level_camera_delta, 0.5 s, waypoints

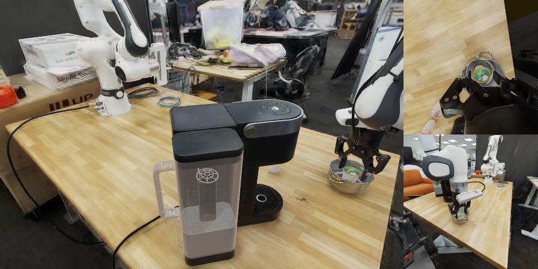R 468 469 560, 1 100 -1, 47 -1 -88, 66. Camera 515, -1 50 87, 100 2 0

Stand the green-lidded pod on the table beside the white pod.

R500505502501500501445
